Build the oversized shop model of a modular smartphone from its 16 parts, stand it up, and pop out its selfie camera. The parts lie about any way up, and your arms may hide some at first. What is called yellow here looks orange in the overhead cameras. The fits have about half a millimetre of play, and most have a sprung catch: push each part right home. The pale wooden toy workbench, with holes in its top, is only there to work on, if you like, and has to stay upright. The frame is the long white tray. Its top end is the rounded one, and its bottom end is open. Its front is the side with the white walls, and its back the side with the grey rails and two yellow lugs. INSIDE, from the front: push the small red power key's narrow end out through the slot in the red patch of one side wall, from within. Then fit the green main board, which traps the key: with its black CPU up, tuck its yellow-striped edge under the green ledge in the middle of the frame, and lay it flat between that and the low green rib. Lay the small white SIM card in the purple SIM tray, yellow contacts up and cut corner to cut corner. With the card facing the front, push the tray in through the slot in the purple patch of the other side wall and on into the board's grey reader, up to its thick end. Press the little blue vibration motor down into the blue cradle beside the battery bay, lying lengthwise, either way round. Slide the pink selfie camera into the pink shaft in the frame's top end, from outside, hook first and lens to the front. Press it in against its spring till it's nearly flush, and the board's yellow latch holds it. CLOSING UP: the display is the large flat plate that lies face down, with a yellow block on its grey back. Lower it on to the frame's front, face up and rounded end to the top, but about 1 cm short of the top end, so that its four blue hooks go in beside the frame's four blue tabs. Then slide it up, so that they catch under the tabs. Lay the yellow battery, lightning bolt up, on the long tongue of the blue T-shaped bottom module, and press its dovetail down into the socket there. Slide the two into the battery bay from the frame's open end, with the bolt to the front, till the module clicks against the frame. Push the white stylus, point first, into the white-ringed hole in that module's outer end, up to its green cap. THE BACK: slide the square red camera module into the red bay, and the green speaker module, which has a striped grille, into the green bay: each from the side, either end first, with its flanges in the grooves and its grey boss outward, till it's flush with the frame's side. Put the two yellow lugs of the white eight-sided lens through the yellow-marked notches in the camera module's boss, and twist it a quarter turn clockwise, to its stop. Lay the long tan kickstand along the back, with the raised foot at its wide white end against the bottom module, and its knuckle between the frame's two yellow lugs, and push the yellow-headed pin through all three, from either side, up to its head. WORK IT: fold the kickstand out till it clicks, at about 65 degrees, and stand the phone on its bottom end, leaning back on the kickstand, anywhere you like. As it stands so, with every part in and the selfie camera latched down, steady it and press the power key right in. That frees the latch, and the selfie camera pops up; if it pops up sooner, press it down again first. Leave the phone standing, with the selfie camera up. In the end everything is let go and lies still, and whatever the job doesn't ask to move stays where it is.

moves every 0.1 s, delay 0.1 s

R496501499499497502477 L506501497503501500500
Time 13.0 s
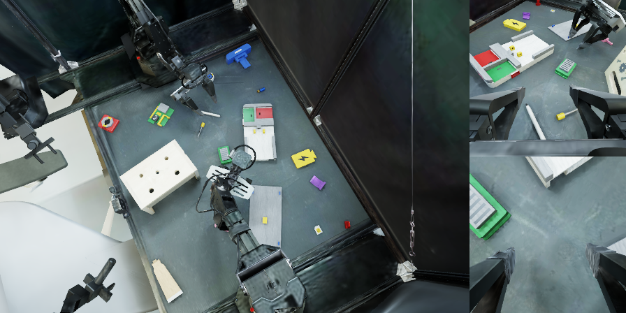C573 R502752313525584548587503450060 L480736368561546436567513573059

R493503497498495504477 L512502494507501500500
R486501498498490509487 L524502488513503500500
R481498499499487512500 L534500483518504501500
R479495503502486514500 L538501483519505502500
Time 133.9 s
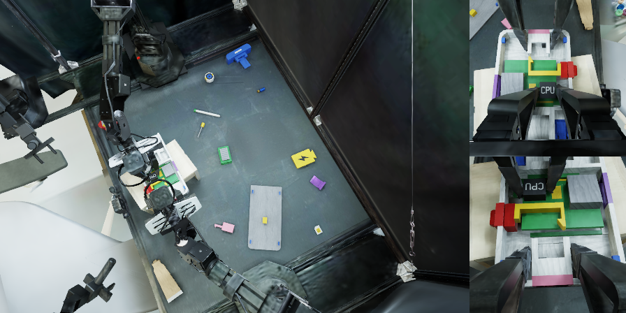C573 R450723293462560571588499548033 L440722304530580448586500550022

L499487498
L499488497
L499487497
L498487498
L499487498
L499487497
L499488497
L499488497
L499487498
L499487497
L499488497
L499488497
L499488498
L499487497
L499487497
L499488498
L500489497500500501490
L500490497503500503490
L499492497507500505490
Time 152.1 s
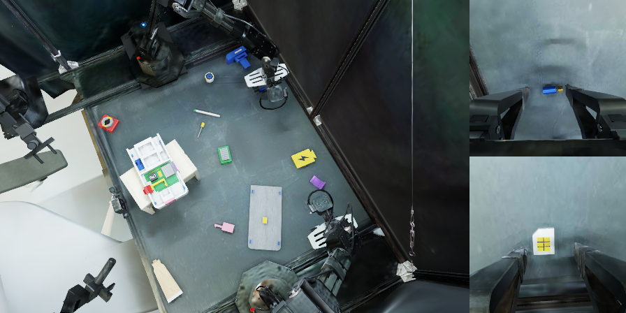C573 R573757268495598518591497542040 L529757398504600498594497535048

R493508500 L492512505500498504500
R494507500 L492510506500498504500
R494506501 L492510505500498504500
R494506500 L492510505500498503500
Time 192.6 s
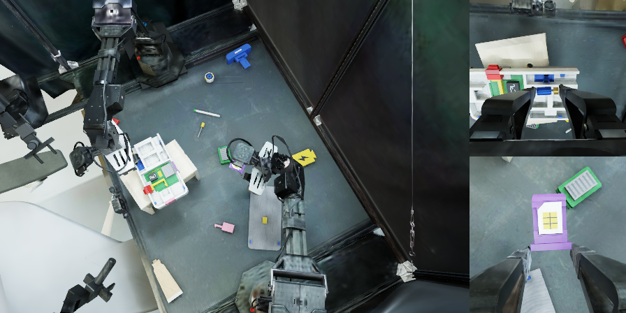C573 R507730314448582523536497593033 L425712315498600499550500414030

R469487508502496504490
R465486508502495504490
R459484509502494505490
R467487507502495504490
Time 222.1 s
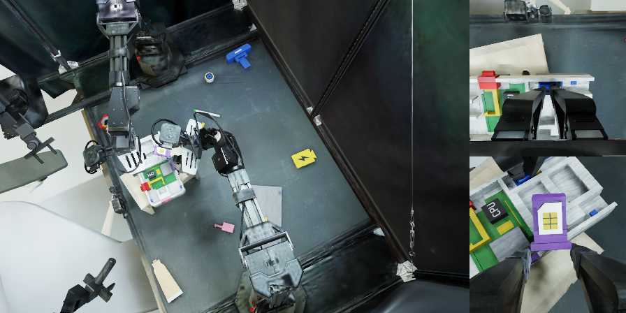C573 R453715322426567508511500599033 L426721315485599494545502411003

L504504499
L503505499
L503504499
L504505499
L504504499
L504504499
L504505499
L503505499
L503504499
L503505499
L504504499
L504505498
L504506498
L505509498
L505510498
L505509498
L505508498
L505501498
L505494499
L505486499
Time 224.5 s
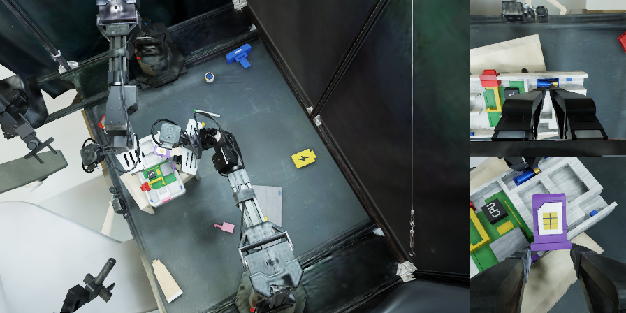C573 R453715322426567508511500599033 L426717316484599498544505410003

L504488496497499500500
L504490495497499500500
L503491495497499500500
L503491495497499500500
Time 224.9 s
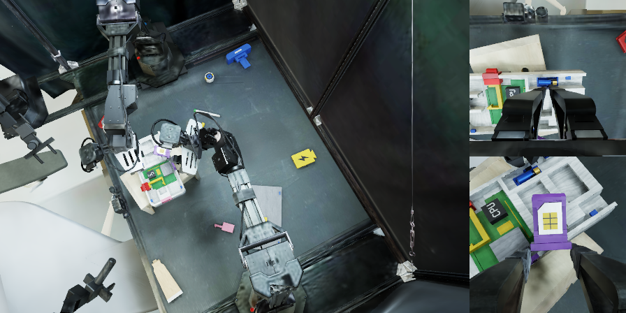C573 R453715322426567508511500599033 L426716316485599498544505410003

L503492495497499500500
L504492495497499500500
L503492496497499499500
L504492496497499500500
L503492495497499500500
L503492495497499500500
L503492496497499500500
L503492496497499500500
L504493495497499500500
L505496494
L506502492497499500500
L507506491497499500500
L507504493
L507505495
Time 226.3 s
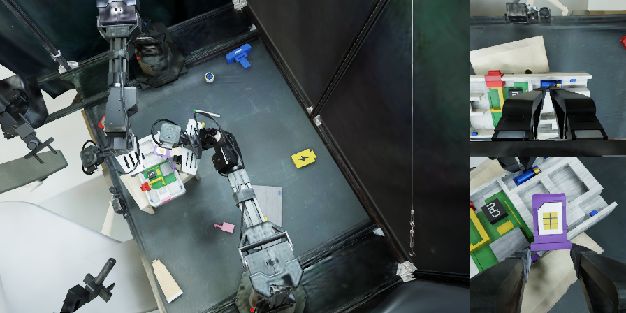C573 R453715322426567508511500599033 L426718314485599496545504411003

L507504496
L507504496
L507504497
L507503498
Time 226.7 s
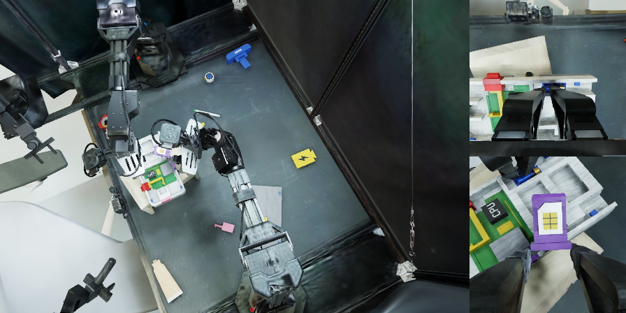C573 R453715322426567508511500599033 L426721314485599496544504410003

L507503499
L508504499
L509504499
L508505500
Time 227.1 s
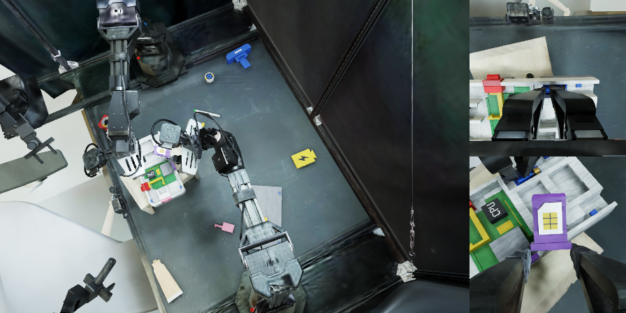C573 R453715322426567508511500599033 L426721313484599495544502410003

L508504500
L508504499
L508505499
L508504499
L508504500
L508504500
L508505500
L508504499
L508504499
L508504499
L508505500
L508505500
L508504500
L507505500
L508504499
L508504499
L508504499
L507499500
L505494502
L503483504
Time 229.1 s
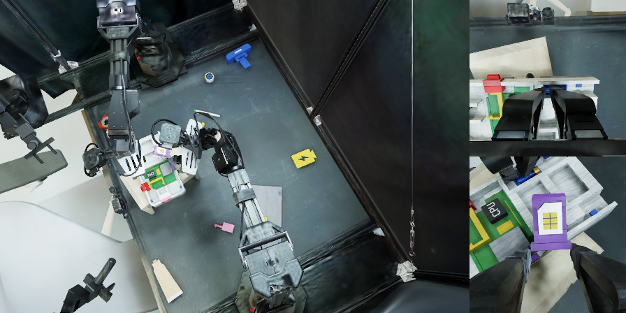C573 R453715322426567508511500599033 L426721314484599494544502410003

L501472505
L501470502
L501471500496500499500
L501477498496500499500
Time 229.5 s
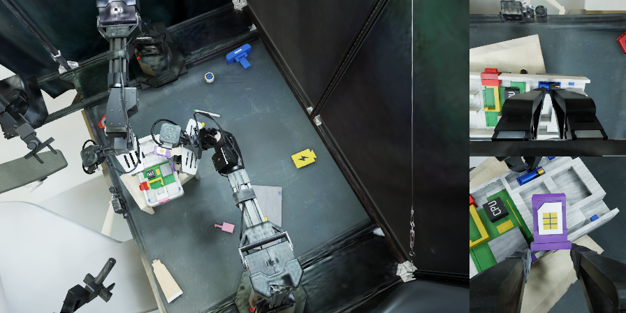C573 R453715322426567508511500599033 L426718316484599499544506411003

L502482497496499499500
L503485496496499499500
L503486496496499499500
L502486496495500500500
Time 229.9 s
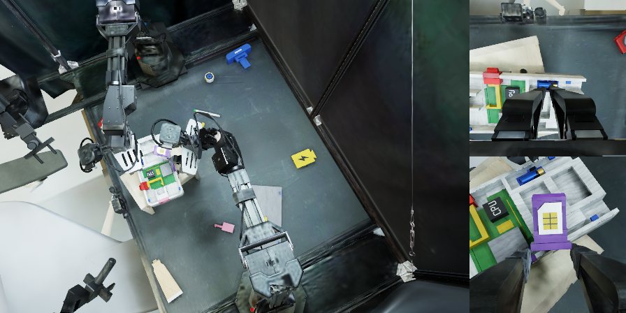C573 R453715322426567508511500599033 L425716317485599499544506411003

L503487496495500500500
L503488496496499500500
L503488496496499500500
L504488497496500500500
L504487497496500500500
L504488497496499500500
L503487497496499500500
L504488497496499499500
L503487497496500499500
L504488496496500500500
L503488497496499500500
L503488496496499500500
L503488496496499500500
L503487496496500500500
R502500500501497498490 L504487497496497498520
R504500500502494496490 L505487497495493497520
R510498501504490493490 L506486498493488494511
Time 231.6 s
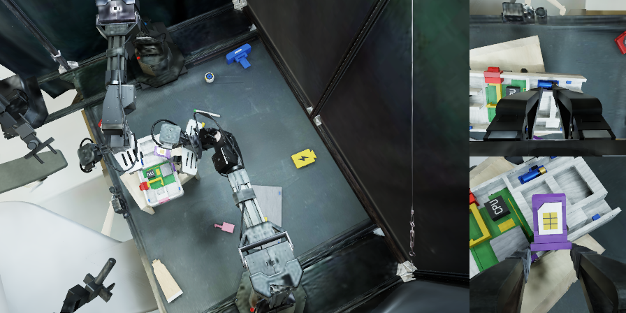C573 R453715322427568507509500600033 L426716316486599498546505412016

R514499502505486491490 L507486500492484492500
R517501502505484490490 L508487500491483491500
R520501503505484489490 L509487500490483491500
R522504504505484488490 L509487500489483492500
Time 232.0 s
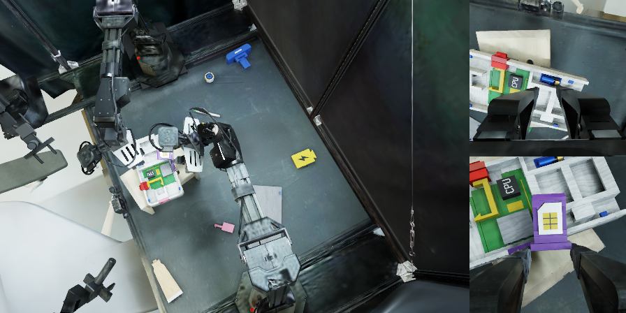C573 R457714321434575498491495599033 L427714317496599490563495422022

R522505504504483487490 L510487500488482492500
R522508503503484486490 L510488500487482493500
R522509502502484486490 L510489500487482493500
R521511502501485486490 L511488500486482494500
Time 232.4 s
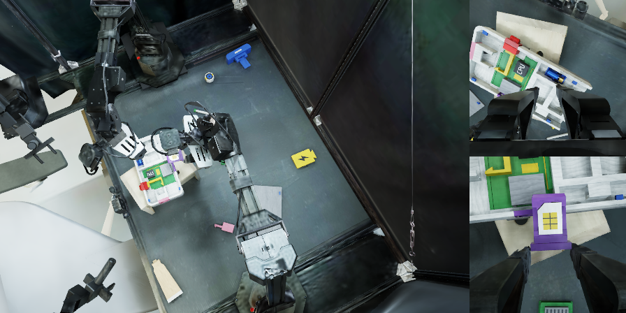C573 R464715321447584489469493595033 L430713318508598480578482440022

R520511502501485486490 L511488500485483494500
R516510502501488489490 L511489500484484495500
R510507501501491492490 L510489500483484496500
R505504501500495495490 L510489500483485497500
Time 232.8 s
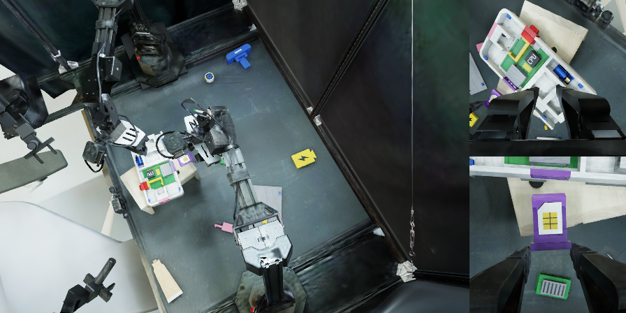C573 R470719322462591482454498589033 L432712319519593469587469462022

R501502501500497498490 L511490500482486498500
L510489499481487499500
L511490499481487500500
L511491499481487501500
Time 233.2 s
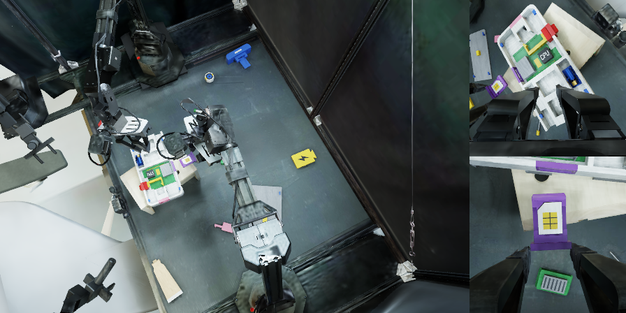C573 R471719322465592481452500588033 L435711320527586456592464486022

L511491500480488502500
L511492500480489503500
L509493500480490504500
L510494500480490506500
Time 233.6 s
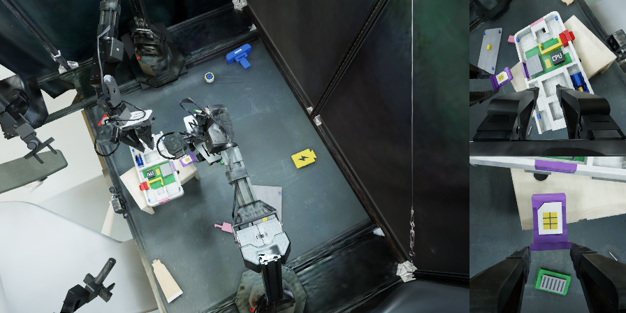C573 R471719323465592481451499587033 L438710322532576443594468510022

L511494500481490507500
L512495500482491508500
L514495501482491509500
L514496501484492509500
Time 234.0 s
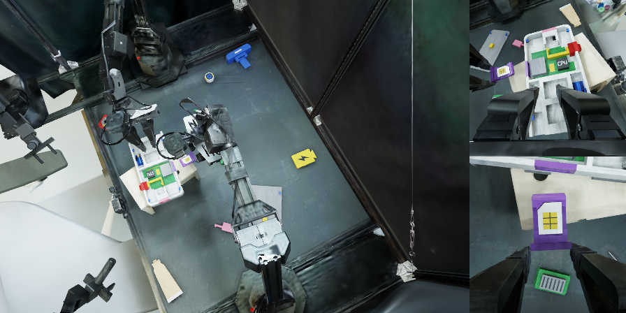C573 R471719323465592481451499587033 L439711323531566432595483528022

L513497500485493509500
L512504497489495507500
L511510496492497504500
L509508496496498501500
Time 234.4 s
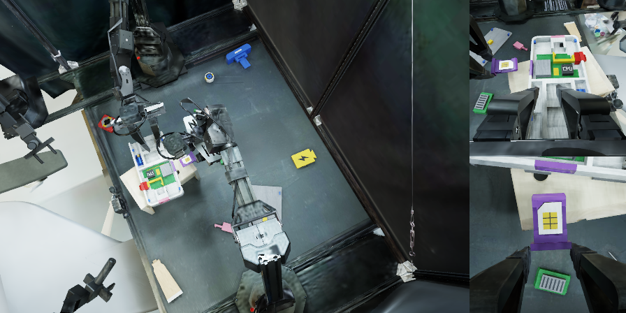C573 R471719323465592481451499587033 L442712323530559425593500537022

L508509496
L507509495
L507508495
L508507496
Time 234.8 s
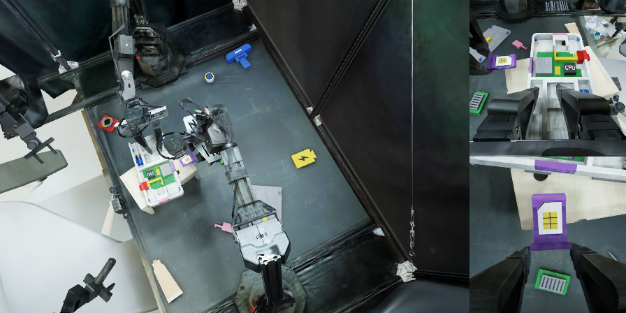C573 R471719323465592481451499587033 L442716322530558424592503538022

L507506496
L507505496
L507506496
L508504497
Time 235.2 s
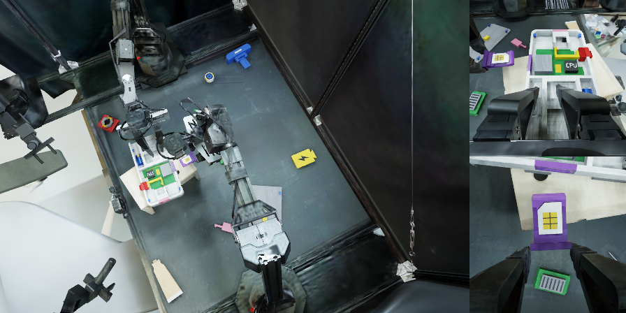C573 R471719323465592481451499587033 L443719321530557424592502538022

L508503497
L507501498
L507499498
L506499499
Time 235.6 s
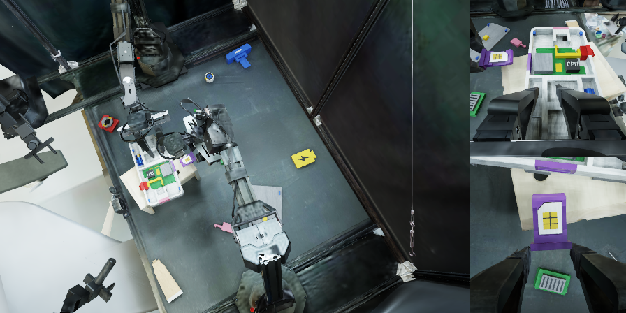C573 R471719323465592481451499587033 L443720321530557424593502538022

L506498499
L506500499
L506498498
L506498499
L505499499
L506500499
L506498498
L506498498
L506499499
L506499499
L506498498
L506498498
L506499499
L506499499
L506499499
L507498498
L507499499
L506499499
L507498498
L507498498
L509499498
L510499497
L511499497
L511498497500499499479
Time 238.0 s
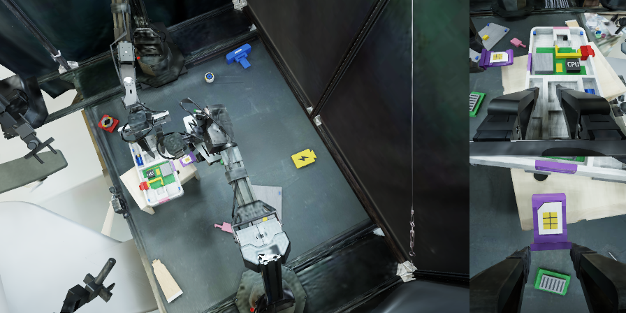C573 R471719323465592481451499587033 L443720321530557424593502538022

L510498497499499499479
L506498496499500499491
L505498497499500499494
L506498498500499500494
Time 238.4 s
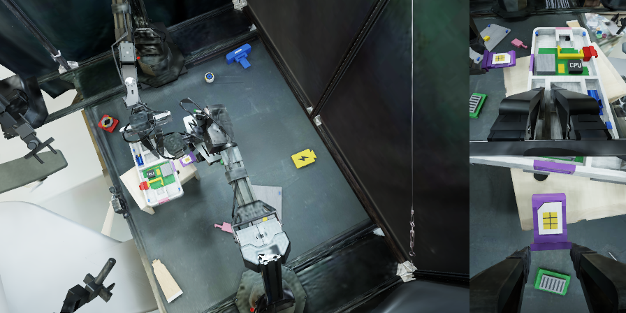C573 R471719323465592481451499587033 L444720321530557424593502537007

L506498498500499500494
L506498498
L506498497
L506498498
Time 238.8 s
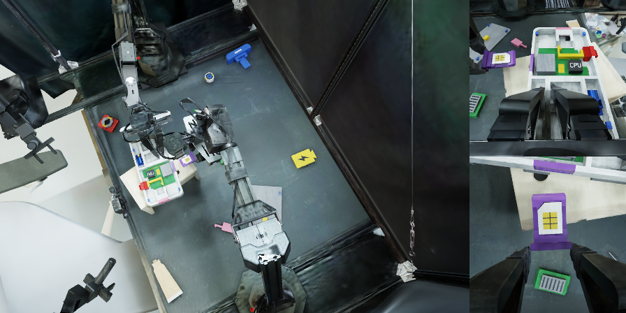C573 R471719323465592481451499587033 L444720321530557424593502538007

L506498497
L505498495500496499494
L505497493499494499494
L504496490499492499494
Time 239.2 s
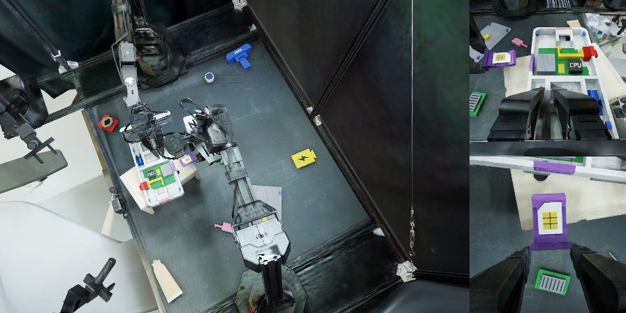C573 R471719323465592481451499587033 L445720321531558424592503540007

L503497488500492498494
L502497490500494498494
L501496491499495499494
L502496490499494499494
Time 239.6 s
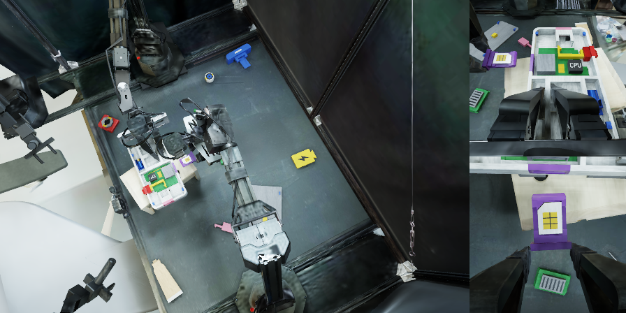C573 R471719323465592481451499587033 L445720319538558428588502547007

L501497491499496499494
L501497493
L501496494
L502496494
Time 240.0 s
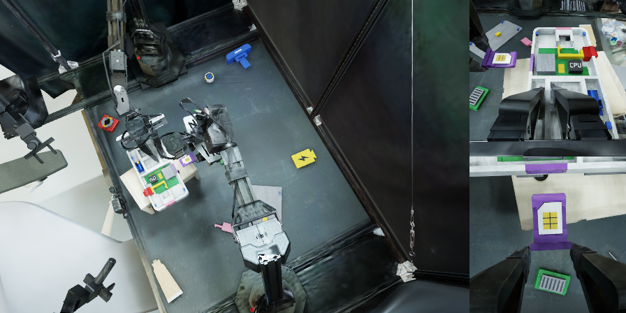C573 R471719323465592481451499587033 L444720318541557429586502551007

L502497495
L502497495
L502497495
L502497495
L502497495
L502496495
L502496495
L502497496
L501498496
L502497496
L502496496
L501497497
L502497497
L501498497
L502498497
L502498497
L502498497
L501498497
L502498498
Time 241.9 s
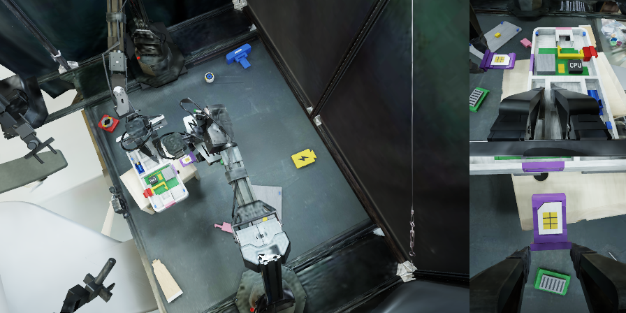C573 R471719323465592481451499587033 L444720317541557429586501551007

L502498498
L501498499
L501498499
L501498499
L502498499
L501497499
L502498499
L501498499
L501497499
L501498499
L501498499
L501498500
L501497499
L501498499
R499502499 L501498499
R498503498
R495505495 L501498499
R494506492 L501497500
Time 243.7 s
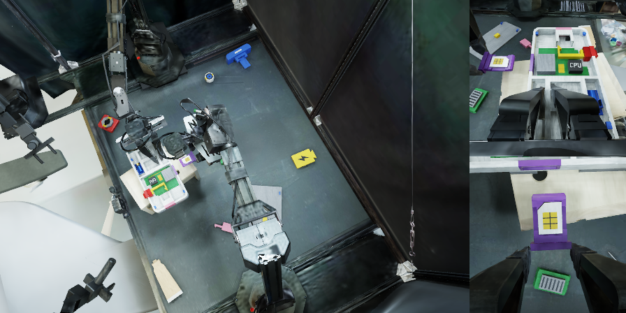C573 R471720323465592481451499587033 L444720317541557429586501551007

R493505492 L501498500
R493503492499500501490
R494502492 L501497500
R494503492 L502497500
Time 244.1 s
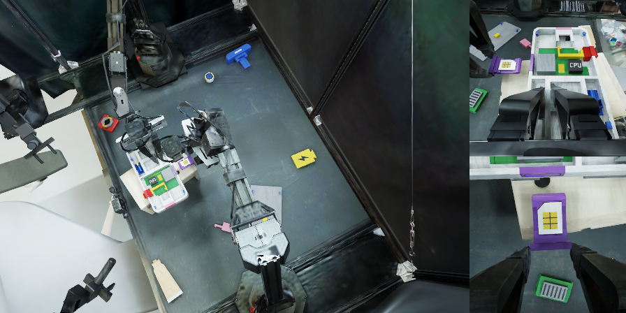C573 R469722321465592480451500587033 L444720317541557429586501551007

R494501493 L501497499
R495500493 L501498500
R496499494 L500498500
R497498496 L501498500
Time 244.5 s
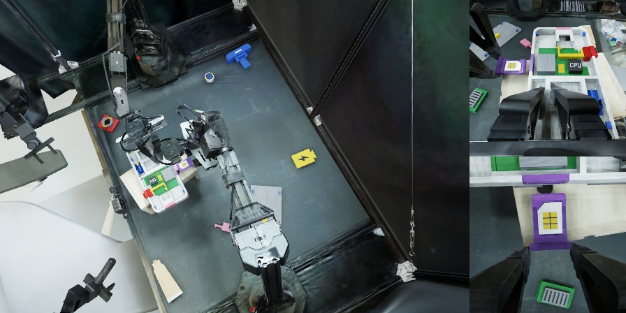C573 R468724320465591480451500587033 L444720317541557429586501551007

R498498496 L501497499
R497498497 L501498500
R498498497 L501498500
R498499497 L500497499
R498498496 L501497500
R498498497 L502499500
R498499496
R498497497 L501498499
R497497496 L501497500
R498497497 L502498500
R497497497 L501497499
R498497497 L501498499
R498497497 L501497500
R498498497 L501498500
R498497497
R497497497 L501498500
R498498497 L502497500
R498499497 L501498500
R498498497 L501498499
R497497497 L501497499
R498497497 L501498500
R498497497
R498497497 L500498499
R497498497 L501498500
R498498497
R498497497
R498497497 L501498499
R498498497 L501498499
R497497497 L501498500
R498497497 L500497499
R497498497 L501498500
R498497497 L501498500
R498498497 L501498500
R498497497 L501498499
R497498497 L502499500
R498498497
R498497497 L501497500
R497498497 L501498500
R498497497 L501497500
R498497496 L501497500
R497497496
R496496495
R496496494500501501490 L501498500
R496496494 L501498499
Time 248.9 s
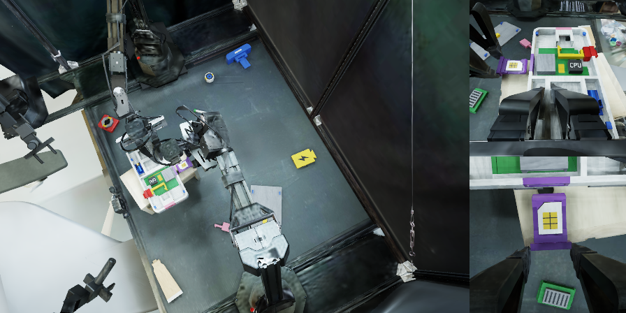C573 R468723319464591480451500587033 L444720316541557429586502551007

R497497495
R498497495
R497498495
R497498496 L501498500
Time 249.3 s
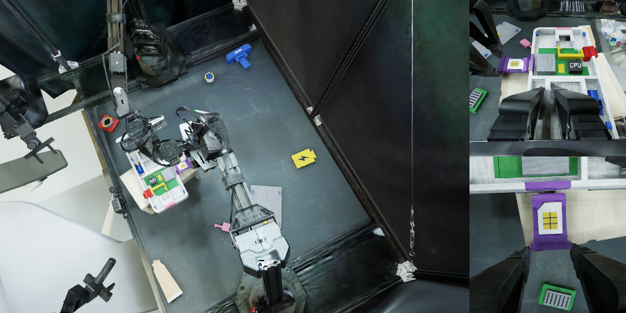C573 R467723319464591481452499588033 L445720316541557429586502551007

R497498496 L500498499
R498498497
R498497497
R498498496 L501498500
R498498497
R498498497
R498498496
R498497497
R498497497
R498498497
R498498497
R498498497
R498498497
R498498497
R498498498
R498499497
R499499498
R499498498
R499499498
R499498498
R499499497
R499498498
R499498498
R499498498
R499498498
R499498498
R497498498
R496498496
R494498495
R492498494
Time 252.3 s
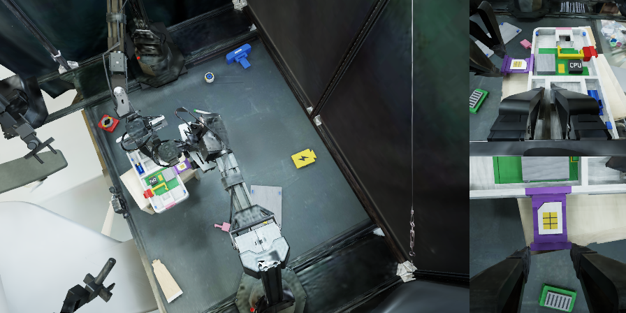C573 R467723318464591481452499588033 L445720316541557429586502551007

R494499495
R493499495
R493498495
R492498494
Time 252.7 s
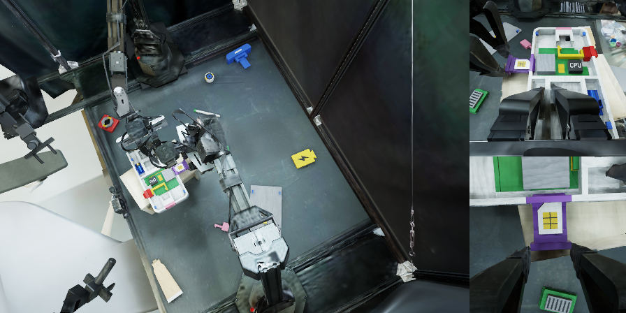C573 R465723317464591481452499588033 L445720316541557429586502551007

R492498494
R493498495
R496499496
R498499497
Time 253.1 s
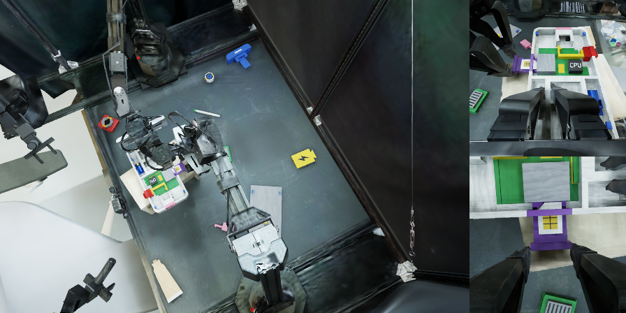C573 R463723316464591481452499588033 L445720316541557429586502551007

R499499498
R499498498
R499498498
R498499497
R499498498
R499499498
R499499498
R499499498
R499499498
R498499498
R499499498
hold
hold
R498499499
R498499499
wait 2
R498499499
R497499498
R494499497
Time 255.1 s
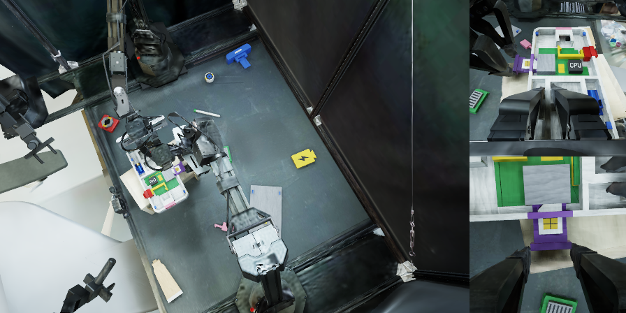C573 R463723316464591481452499588033 L445720316541557429586502551007

R492499495
R491499494
R491499495
R493499496
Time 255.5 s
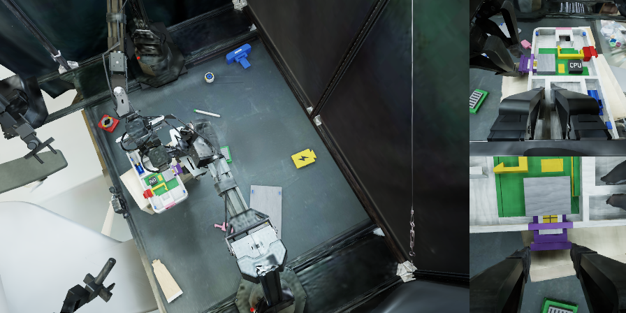C573 R461723314464591481452499588033 L445720316541557429586502551007

R493500496
R492499495
R493499496
R494499496
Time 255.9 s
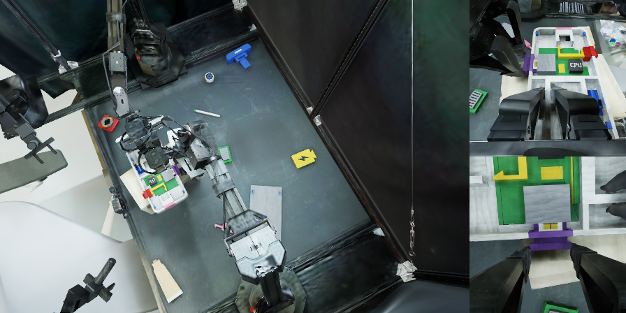C573 R459723313464591481453499588033 L444720316541557429586502551007

R493499495
R493499496
R494499496
R494499496
R494499496
R494499496
R494499496
R494499496
R493499495
R494499496
R494499496
R494499496
R494500496
R494499496
R494499496
R494499496
R493498495
R492499495
R490499494
R488499493
R488498492
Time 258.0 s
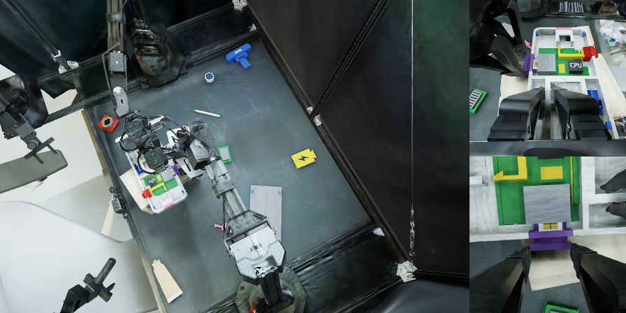C573 R459723313464591482454499589033 L444720316541557429586502551007

R487499491
R487498492
R487499492
R486499491
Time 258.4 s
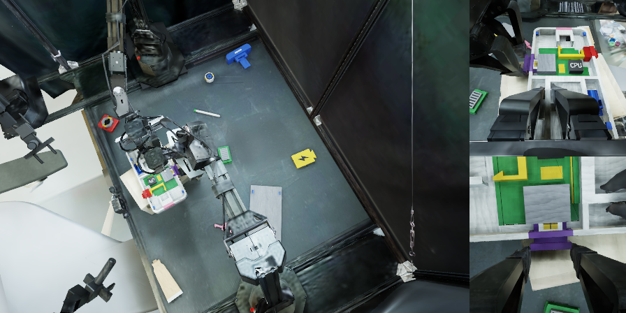C573 R459723313464592482454500589033 L444720316541557429586501550007

R487499492
R487499492
R487499492
R487499492
R486498492
R486499491
R487499492
R487499492499497501490
R486498492500497501490
R487498491500497501490
R486498492500497501490
R487498492500497501490
R487498493
R487498493
R489498493
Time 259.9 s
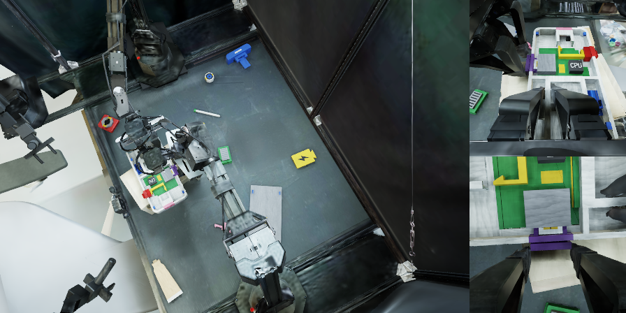C573 R458723313464592482454500589033 L444720316541557429586501551007

R489499493
R489498494
R489498494
R489498494
R489498494
R489498494
R489498494
R489498493
R489499494
R489498493
R489498494
R489498494500498501515
R489498494500498501515
R489498494500497501512
R490498494
R491499493
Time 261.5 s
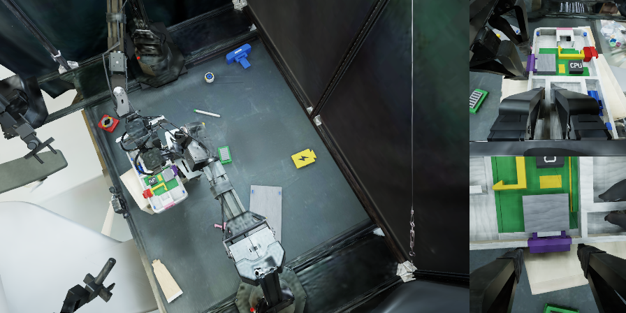C573 R458722313464592482454499589046 L445720316541557429586502551007

R491498494
R490498493
R495497496
R498495498
R502493501
R504493502
R506492505
